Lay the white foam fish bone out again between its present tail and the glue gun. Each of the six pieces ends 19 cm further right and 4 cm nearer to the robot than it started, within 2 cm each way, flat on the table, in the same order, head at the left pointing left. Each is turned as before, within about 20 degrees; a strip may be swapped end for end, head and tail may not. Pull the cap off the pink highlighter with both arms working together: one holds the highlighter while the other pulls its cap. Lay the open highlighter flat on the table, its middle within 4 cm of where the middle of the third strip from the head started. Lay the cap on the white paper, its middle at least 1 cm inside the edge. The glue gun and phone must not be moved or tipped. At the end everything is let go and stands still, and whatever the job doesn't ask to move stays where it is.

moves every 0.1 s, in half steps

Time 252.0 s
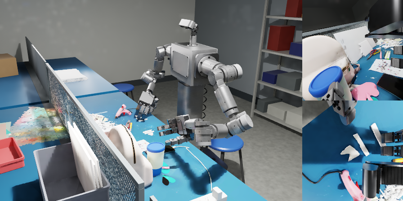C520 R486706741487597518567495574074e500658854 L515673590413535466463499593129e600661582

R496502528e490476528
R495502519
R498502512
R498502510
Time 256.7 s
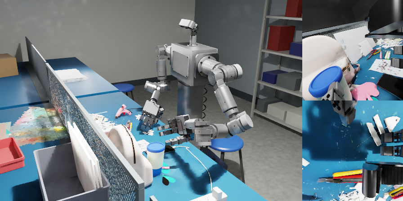C520 R494706690485597519566496575073e510673802 L515673590413535466463499593129e600661582

R500506500
R500504513
R499502525
R497504531
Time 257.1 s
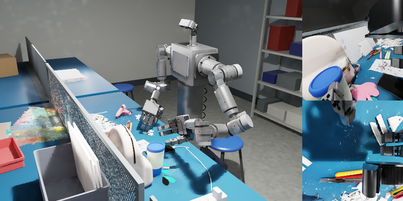C520 R494706693486597518566496575074e510673805 L515673590413535466463499593129e600661582

R497504531
R497502531
R495504530
R495504530
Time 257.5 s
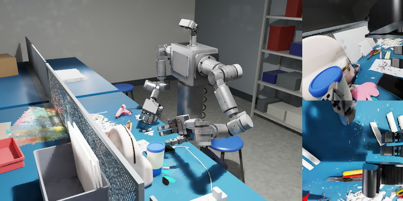C520 R493706699486597518566496575074e509673811 L515673590413535466463499593129e600661582

R497502531
R499502521
R497504520
R497502526
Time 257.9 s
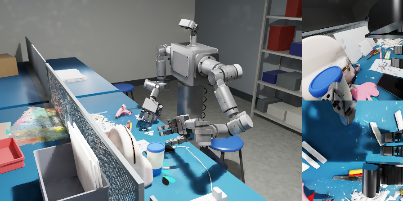C520 R492706704486597518566496575074e509673816 L515673590413535466463499593129e600661582

R497502531
R497504531
R496502528
R498502529
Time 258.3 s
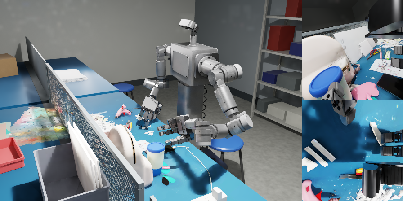C520 R492706710486597518566495575074e508673822 L515673590413535466463499593129e600661582

R498504529
R497504531
R497502520e483492524
R497502520e481490523
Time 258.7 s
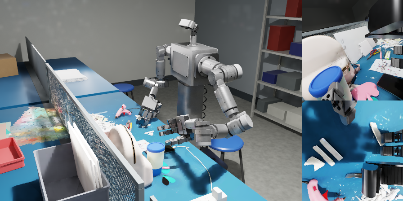C520 R491706715487597518566495575074e507672827 L515673590413535466463499593129e600661582

R494502528
R495502530
R498502529
R497504531
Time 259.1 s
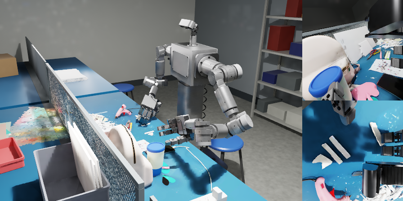C520 R491706721486597518566495575074e506670833 L515673590413535466463499593129e600661582

R497504531
R495502530e486484533
R495502530e484482532
R497502520
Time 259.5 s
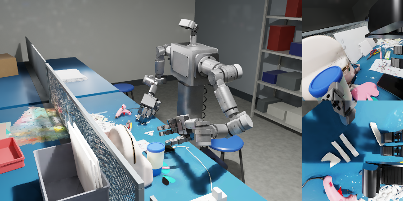C520 R490706726487597518566495575074e504668839 L515673590413535466463499593129e600661582

R499502521
R497502526
R495502530
R495502530
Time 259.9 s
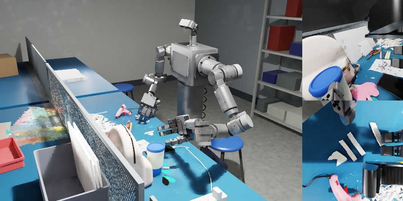C520 R490706731486597518566495575074e504666844 L515673590413535466463499593129e600661582

R498504529
R498502529e488478532
R497502531e486476531
R495502532
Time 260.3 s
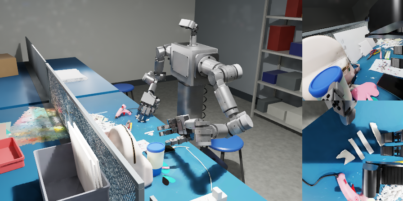C520 R489706737486597518566495575074e502662850 L515673590413535466463499593129e600661582

R497502520
R498502510
R499502508
R500496506
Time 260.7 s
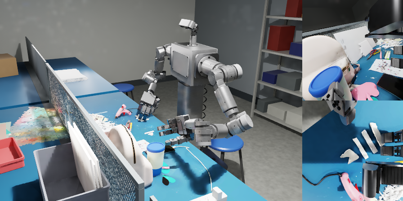C520 R489706740486597519566495575074e502660853 L515673590413535466463499593129e600661582

R499488504
R501480498
R502476494
R501474492
